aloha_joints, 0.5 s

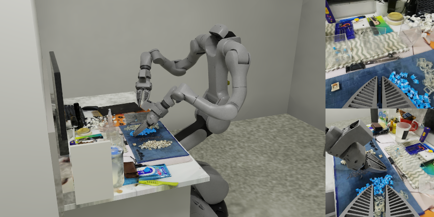R joints -85 -47 4 -137 9 -64 68, 437 -119 155, 30 64 -71, 90 -43 0, 23. L joints 79 21 30 -124 -63 66 52, 517 6 30, 65 -23 -72, -34 -94 0, 7. Camera 969 1680 816, -33 -88 -34, -94 35 0
[1.372, 0.363, 0.520, -2.171, -1.100, 1.148, 0.913, 0.06, -1.485, -0.826, 0.063, -2.382, 0.155, -1.109, 1.192, 0.19]

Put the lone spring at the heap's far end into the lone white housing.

[1.363, 0.373, 0.547, -2.137, -1.065, 1.107, 0.876, 0.06, -1.485, -0.826, 0.063, -2.382, 0.155, -1.109, 1.192, 0.19]
